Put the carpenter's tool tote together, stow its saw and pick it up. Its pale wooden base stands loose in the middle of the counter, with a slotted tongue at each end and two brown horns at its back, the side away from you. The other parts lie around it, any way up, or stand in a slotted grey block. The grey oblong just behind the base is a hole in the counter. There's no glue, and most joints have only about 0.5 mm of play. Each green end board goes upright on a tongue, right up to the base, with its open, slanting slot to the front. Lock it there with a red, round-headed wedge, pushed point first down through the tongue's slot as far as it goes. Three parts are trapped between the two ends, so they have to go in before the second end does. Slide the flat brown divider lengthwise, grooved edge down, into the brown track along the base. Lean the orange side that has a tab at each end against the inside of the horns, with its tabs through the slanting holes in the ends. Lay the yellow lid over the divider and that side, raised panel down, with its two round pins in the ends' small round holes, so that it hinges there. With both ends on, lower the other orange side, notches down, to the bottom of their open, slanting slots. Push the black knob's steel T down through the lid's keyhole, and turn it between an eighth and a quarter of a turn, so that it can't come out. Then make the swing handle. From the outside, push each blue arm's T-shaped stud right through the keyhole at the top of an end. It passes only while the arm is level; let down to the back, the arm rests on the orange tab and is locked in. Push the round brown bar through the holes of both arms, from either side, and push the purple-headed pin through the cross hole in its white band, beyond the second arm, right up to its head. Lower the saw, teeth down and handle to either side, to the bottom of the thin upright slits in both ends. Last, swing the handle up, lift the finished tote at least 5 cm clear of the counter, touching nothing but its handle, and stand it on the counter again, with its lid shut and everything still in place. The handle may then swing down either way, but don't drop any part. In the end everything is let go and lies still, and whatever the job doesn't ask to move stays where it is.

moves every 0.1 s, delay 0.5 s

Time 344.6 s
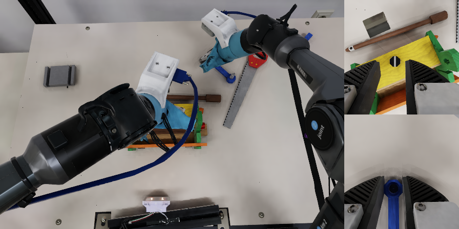C570 R524656350468587538575499566024 L492630300515589544594501465033

R500503498
R500502498
R500502498
R500502498
R500502498
R500502499
R500496498 L492493490499499499500
R500489498 L483485481497498497500
R500484498 L475480473495497496500
R500483499 L479487477495497497500
R500477501 L477492475494497497500
R501472503 L474495472493497497500
R500467504503501500490 L470495467491496496500
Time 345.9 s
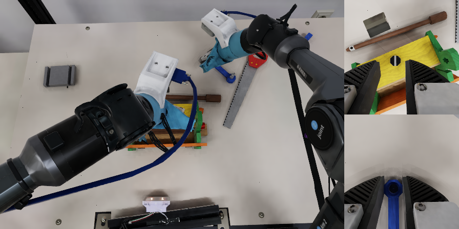C570 R524656350468587538575499566024 L491628299516588544594500466033

R500468504504501500490 L478496474492497496500
R489464502503503505490 L479499471491497495500
R478462499502504510490 L479501467490497494500
R469459497500506514490 L475501461488497493500
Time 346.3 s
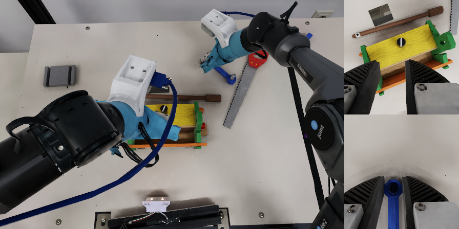C570 R524656348468588534574501567024 L485622291520589541595493469033

R472462498501504512490 L481502470491498494500
R467464495499505513490 L485503468490498492516
R463465493498506515490 L486504464488498490516
R463466493498506515490 L488504464488498490509
